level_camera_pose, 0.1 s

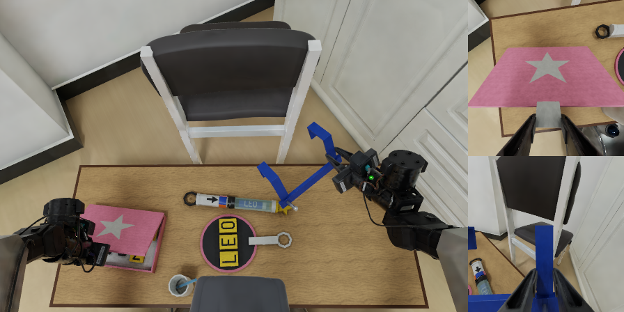R 218 687 309, -46 44 77, 79 -18 58, 22. L -362 826 101, 1 100 5, 99 0 -12, 32. Camera 1276, -2 91 41, 100 2 0
R555672327454544577579482558022 L410707275501600505599500488032

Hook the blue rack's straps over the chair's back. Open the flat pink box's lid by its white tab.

R549666329457538582584483552006 L409704280500600505599501488028
